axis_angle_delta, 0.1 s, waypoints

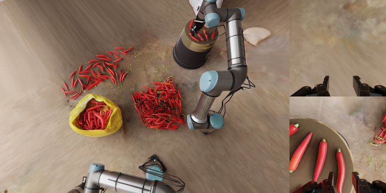R 611 -582 385, 1 -1 -100, -2 100 -1, 39. L 220 689 217, 0 0 -100, -76 65 0, 49. Camera 200 232 1328, 24 -19 -95, -61 -79 0

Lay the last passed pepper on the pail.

right position: 0.0 0.0 1.4; rotation: 0.98 0.12 -0.16 0.3; gripper: 5.0
left position: 0.0 0.1 0.0; rotation: -0.39 0.01 -0.92 0.5; gripper: 5.0
